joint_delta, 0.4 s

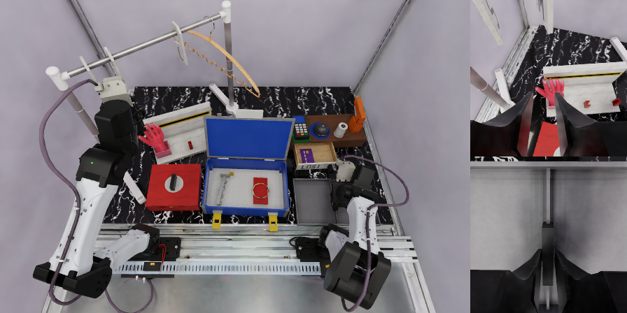R joints -25 51 25 -37 -10 -23, 171 -366 35, 47 -5 -88, -1 -100 5, 13. L joints -17 57 78 -38 -33 -8, 294 315 381, 92 30 -25, 30 -95 -3, 24. Camera -171 12 947, 50 0 -86, 0 -100 0

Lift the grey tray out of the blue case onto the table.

R498511483524470500487 L500500500500500500501
